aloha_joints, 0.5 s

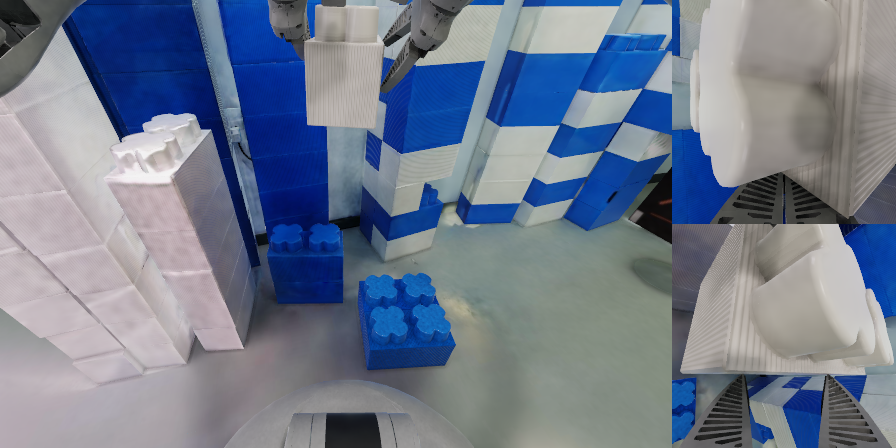R joints 49 -43 -67 -96 6 -48 65, 722 -83 957, 69 34 -64, 70 -8 71, 100. L joints -56 32 78 -93 13 55 -74, 737 88 973, 77 -8 -64, -64 3 -77, 0. Base. Camera 45 26 1052, 78 0 -62, 0 -100 0
[-0.984, 0.565, 1.354, -1.622, 0.229, 0.968, -1.295, 0.00, 0.853, -0.755, -1.173, -1.677, 0.103, -0.830, 1.128, 0.83, 0.000, 0.000, 0.000]

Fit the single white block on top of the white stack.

[-0.984, 0.565, 1.354, -1.622, 0.229, 0.968, -1.295, 0.00, 0.853, -0.755, -1.172, -1.677, 0.103, -0.830, 1.128, 0.83, -0.007, 0.024, 0.020]
